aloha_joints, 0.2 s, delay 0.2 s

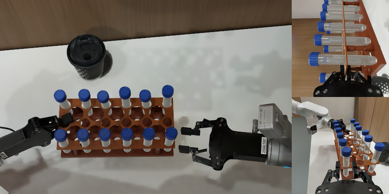R joints 101 57 -127 -96 88 -22 37, 459 -66 224, 24 96 -13, 97 -25 0, 26. L joints -69 57 92 -72 31 -49 32, 529 152 198, 35 -94 0, 1 0 -100, 4. Camera 208 35 970, 42 -4 -91, -10 -100 0
[-1.202, 0.992, 1.597, -1.262, 0.545, -0.863, 0.557, 0.06, 1.763, 1.002, -2.218, -1.680, 1.530, -0.377, 0.649, 0.38]

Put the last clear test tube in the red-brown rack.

[-1.155, 0.909, 1.605, -1.087, 0.615, -0.876, 0.653, 0.00, 1.785, 1.071, -2.223, -1.622, 1.541, -0.368, 0.768, 0.37]
